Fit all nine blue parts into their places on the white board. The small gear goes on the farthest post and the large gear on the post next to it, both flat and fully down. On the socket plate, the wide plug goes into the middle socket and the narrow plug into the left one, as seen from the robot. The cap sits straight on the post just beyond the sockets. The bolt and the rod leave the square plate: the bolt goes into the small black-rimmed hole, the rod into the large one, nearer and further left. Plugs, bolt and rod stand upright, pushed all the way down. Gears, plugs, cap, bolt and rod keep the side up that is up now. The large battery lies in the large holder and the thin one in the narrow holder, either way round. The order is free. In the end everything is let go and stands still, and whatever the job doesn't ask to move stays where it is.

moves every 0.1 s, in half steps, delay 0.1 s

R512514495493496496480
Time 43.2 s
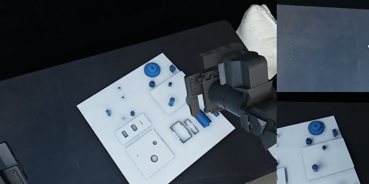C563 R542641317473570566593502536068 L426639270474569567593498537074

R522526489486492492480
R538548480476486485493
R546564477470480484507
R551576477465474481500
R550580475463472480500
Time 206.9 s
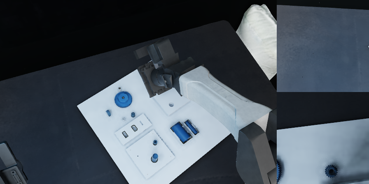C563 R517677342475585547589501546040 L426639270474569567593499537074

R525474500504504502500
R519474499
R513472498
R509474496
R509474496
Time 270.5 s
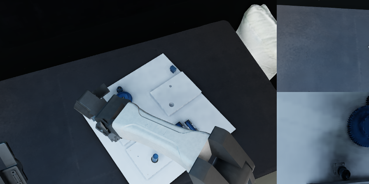C563 R490684306496594533580483558006 L426639270474569567593499537074

R501500498496500512494
R501502498495500513494
R501502498495500513495
R501500498498500512495
R502500496499500511495
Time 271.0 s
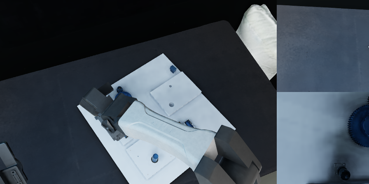C563 R490684306489595530581491558006 L426639270474569567593499537074

R502500496501500512495
R502500496501500512495
R502500496499500511495
R502500496499500511495
R502500496499500511495
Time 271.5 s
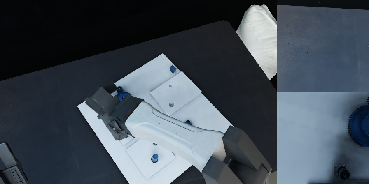C563 R490685306483594530581496558006 L426639270474569567593499537074

R504500497499500511495
R502500496498500508495
hold
hold
hold
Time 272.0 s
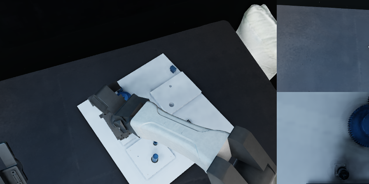C563 R491685306479593529582500558006 L426639270474569567593499537074

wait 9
R502500496502500501520
R502500496502500501520
R504500497502500501517
R519504490498502495500
R517500493
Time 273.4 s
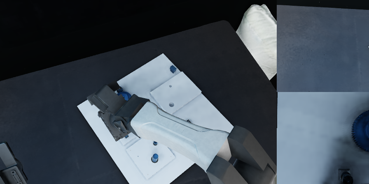C563 R489685306476593529581502558026 L426639270474569567593499537074

R514496496
R512496499
R506496501
R504496502
R503496504
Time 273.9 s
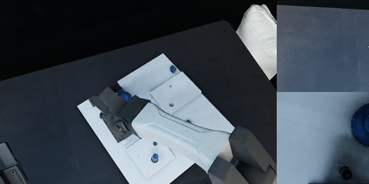C563 R490685305477593529581502558026 L426639270474569567593499537074

R503496504
R501496503
R499496502
hold
hold
R501480498
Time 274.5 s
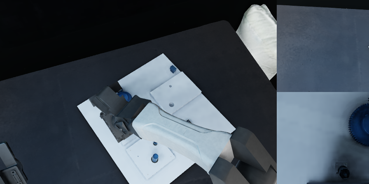C563 R491685305478593529582501558026 L426639270474569567593499537074

R501460494
R505428503
R505402521506500506500
R509416550511498513500
R524442574517496516500
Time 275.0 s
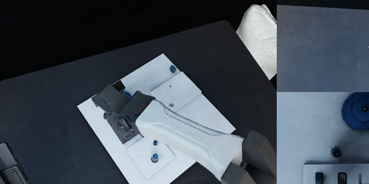C563 R495675304481594528582500557026 L426639270474569567593499537074

R542472582512494511500
R550492575508492507500
R553502565504488505500
R554504561504486505500
R532502538503488504500
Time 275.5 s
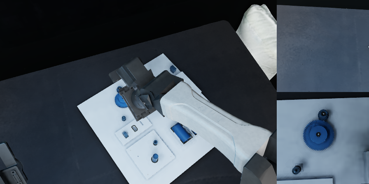C563 R507672320477591535583500555026 L426639270474569567593499537074

R532500538504488505508
R536500547503488506508
R547500557505488507500
R537502545504490505500
R533502545504488505500
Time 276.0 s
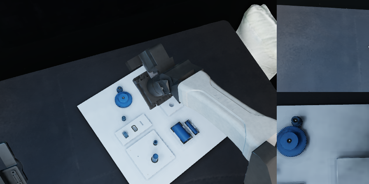C563 R517671330475589538583499556034 L426639270474569567593499537074

R535504549503486506500
R542504561505486507500
R532506554504490505500
R528506558504488505500
R527506567505488507500
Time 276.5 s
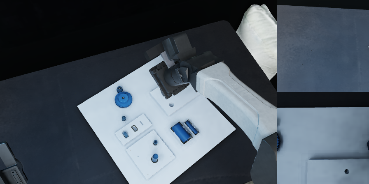C563 R527671337473588539582499558034 L426639270474569567593499537074

R535508578505488507500
R530514562504490505500
R526514557504490505500
R521514554504488505500
R517512557503488506500
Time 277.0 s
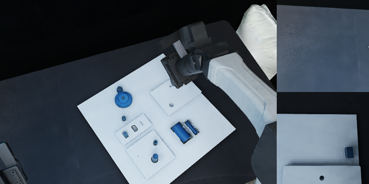C563 R534670346470586541580500560034 L426639270474569567593499537074

R522514555504490505500
R517514548503492504500
R506516535501492503500
R502516530500492504500
R503516529500492504500
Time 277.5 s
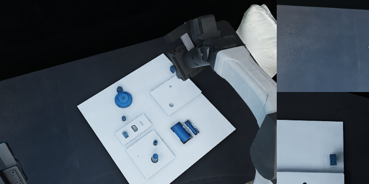C563 R539670352468585543579499561034 L426639270474569567593499537074

R506516531500494504500
R508518532499494502500
R508518532499494502500
R507518533501494503500
R505518528501494503500
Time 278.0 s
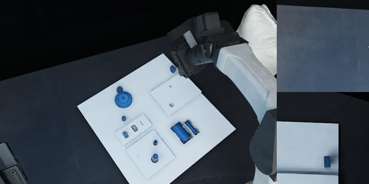C563 R541670355467584543579500561034 L426639270474569567593499537074

R501518523499494502500
R496518520498494504500
R494518519498494504500
R494518519
R497518519
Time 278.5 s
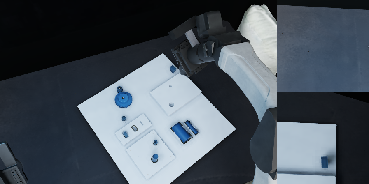C563 R542670356466584543578500562034 L426639270474569567593499537074

R498516512
R500508509
R499500506
R498496504
hold
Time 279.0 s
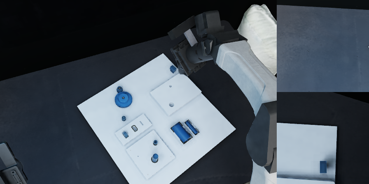C563 R541672358465584541577501564034 L426639270474569567593499537074

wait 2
R490512510
R480524521
R473538529
R472544526
R473534517
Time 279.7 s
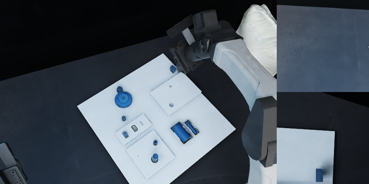C563 R540677362464584541577501564034 L426639270474569567593499537074

R474524515
R477516517
R480514516
R483518511
R484518509
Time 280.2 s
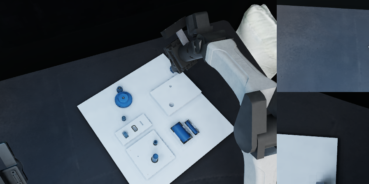C563 R537680365464584541577502564034 L426639270474569567593499537074

R485516508
R485514508
R484516509
R485514508
R488512505
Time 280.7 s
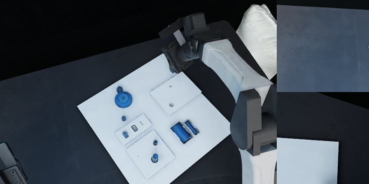C563 R535683367464584541577502564034 L426639270474569567593499537074

R490508501
R490504501
R490504501
R493504501
R493504501
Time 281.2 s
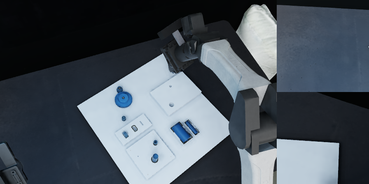C563 R535683367464584541577501564034 L426639270474569567593499537074

R496504498
R500504500
hold
hold
R500502500503500499466
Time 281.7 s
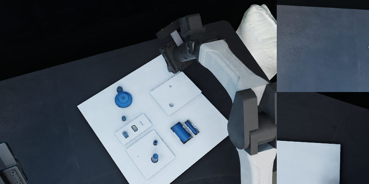C563 R534684367465584541578501563034 L426639270474569567593499537074

R500500500503500499466
R501504494498500499482
R501504489496498498492
R501504489498498499492
R500504491498500499492
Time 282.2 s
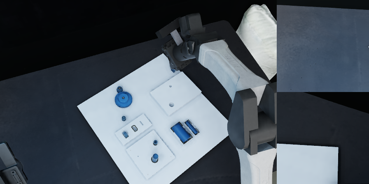C563 R534683368465583543578499563009 L426639270474569567593499537074

R500504491
R500504491
R500504491
R500504491
R502504492
R501504494
R502504496
R501504498
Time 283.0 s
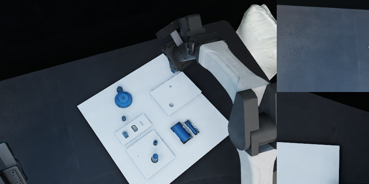C563 R534683368465583543578499563009 L426639270474569567593499537074

R501504498
hold
R501504498
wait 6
R501498498
R501494498
R500486500
R499478502
R498468508
R498460512
R495450522508500502492
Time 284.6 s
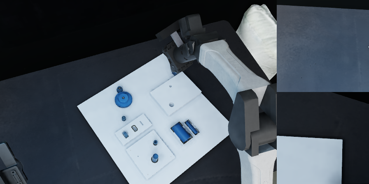C563 R535683364467586539578502563009 L426639270474569567593499537074

R494442528510500503492
R494440533512500504492
R494442536513500505492
R487444520514500503492
R477440508516500504492
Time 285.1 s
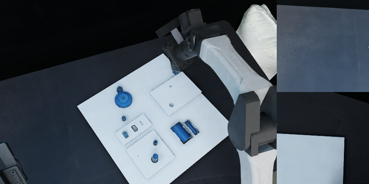C563 R534679363467587536577503563009 L426639270474569567593499537074

R464444483516502504492
R456444460517502507492
R462434470519504508492
R463436467519506508492
R463440467521508507492
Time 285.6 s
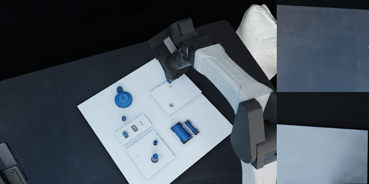C563 R527679353466587536577503564009 L426639270474569567593499537074

R460442456519508506492
R454440455519508508492
R451440455520508509492
R455442457520508509492
R456444456518510510492
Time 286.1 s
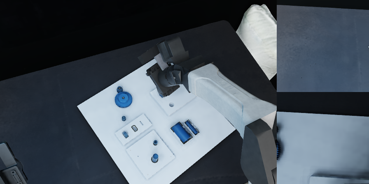C563 R519679337467586538577501563009 L426639270474569567593499537074

R454446455518510510492
R454446459519510510492
R452446458519510510492
R451448455518510512492
R450448457518510512492
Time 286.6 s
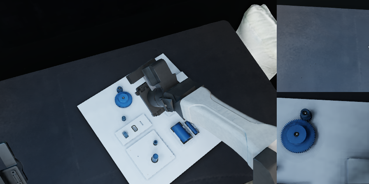C563 R511678321468586541578500562009 L426639270474569567593499537074

R450450457517512511492
R454452464516512513492
R461452479517512514492
R466460491516510513492
R467466498516508513492
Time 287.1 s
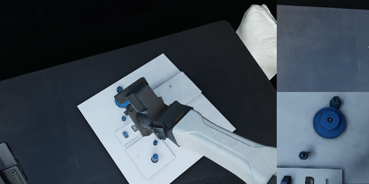C563 R505679309470585543580498560009 L426639270474569567593499537074

R470468502513506514492
R475470509511506508492
R474470518512506502492
R474466522512504504492
R472470526511502501492
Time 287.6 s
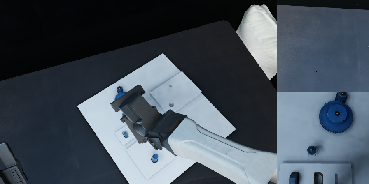C563 R504681305473586544581495559009 L426639270474569567593499537074

R469474533511502501492
R465472536512502502492
R463478535511502501492
R465484531509502500492
R464486533509502500492
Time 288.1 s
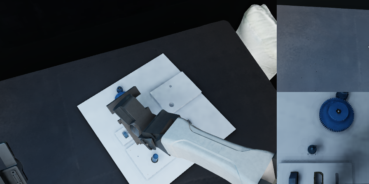C563 R504681306479587545580489559009 L426639270474569567593499537074

R465484531509502505492
R467484532510502507492
R467484532509502509492
R467484532508502511492
R467484532508502511492
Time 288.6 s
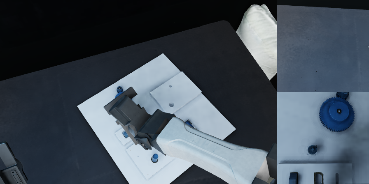C563 R503681306481587546580487559009 L426639270474569567593499537074

R468484530508502511492
R468484530508502511492
R468484530508502511492
R469482529506502510492
R470482527506502510492
R470480527508500511492
R471480528508502511492
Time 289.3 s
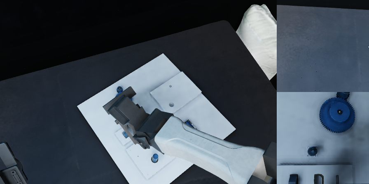C563 R503682306482587545580486559009 L426639270474569567593499537074

R471480528508502511492
R471480528508502511492
R470480527508500511492
R471480525508500511492
R472480526508500511492
R472480526508502511492
R500500500500500500492
R500500500
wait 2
R499496502
R500494500
R500490500
R501486498
R503480499
R503474499500500504492
R502468501501500510492
R497460501503500515492
R496454500505500521492
R496448503506500526492
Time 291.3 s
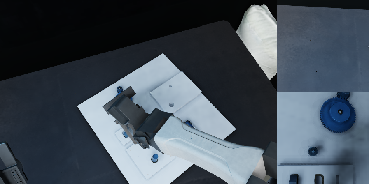C563 R502681306480587545580488559009 L426639270474569567593499537074

R497448505509500530492
R499452506509500530492
R503462499505500525492
R503470495503498524492
R504472493502498517492
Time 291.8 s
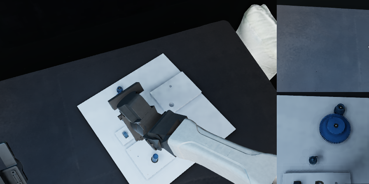C563 R501677309468580550582497558009 L426639270474569567593499537074

R504474493501498512492
R503472495501500510492
R505472496502500508492
R505472496502500508492
R505472496502500508492
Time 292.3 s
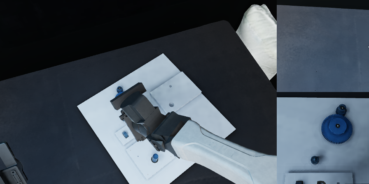C563 R501677308466580549581499558009 L426639270474569567593499537074

R503476499502500508492
R503488499
hold
hold
hold
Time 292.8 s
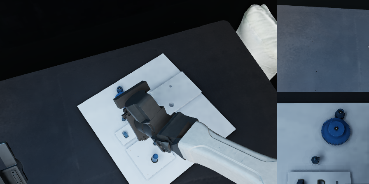C563 R502674308463578550581502558009 L426639270474569567593499537074

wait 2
R499500502504500497492
R496502503506500497492
R495504502508498498492
R496506503509498496492
R498506504508498493492
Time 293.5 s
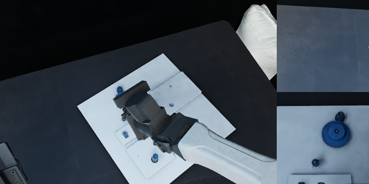C563 R501674309462577552581502558009 L426639270474569567593499537074

R496504503510498494492
R495504504511498492492
R496506503511498492492
R496508503511498492492
R498510504509498491492
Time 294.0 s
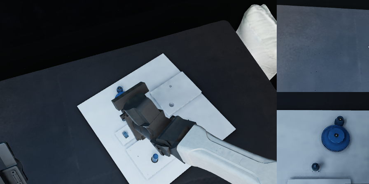C563 R500674310462573556582499558009 L426639270474569567593499537074

R499512502507496490492
R499512502507496490492
R498518499506496489492
R499520497505498487492
R499522497505498487492
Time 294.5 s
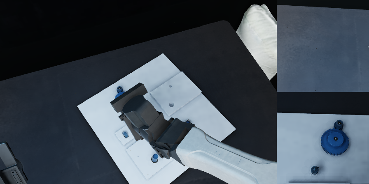C563 R499674310462572558581495558009 L426639270474569567593499537074

R498524499505498487492
R500528500505498487492
R500532500503498486492
R501536498503498486492
R501536498503496486492
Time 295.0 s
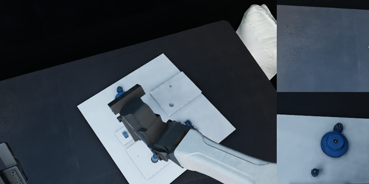C563 R498674311463570561581492558009 L426639270474569567593499537074

R501534498503496486492
R501534498501498485492
R502532496500498487492
R500528496499498488492
R500524496501498489492
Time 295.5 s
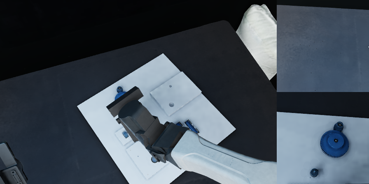C563 R498676311464570562581490558009 L426639270474569567593499537074

R500524496501498489492
R500524496499498488492
R502522496499498490492
R503512499
hold
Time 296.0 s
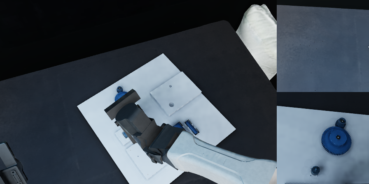C563 R498679311467571562580486559009 L426639270474569567593499537074

hold
hold
R497500501
R497502501
R497504501501498498492
R497506501
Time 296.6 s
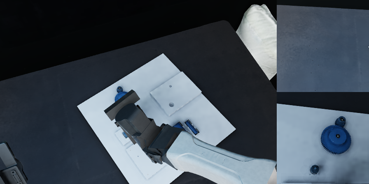C563 R499680311468572562579485559009 L426639270474569567593499537074

R496506503503500499492
R496506503503500499492
R496506503
R499506502504500497492
R499506502
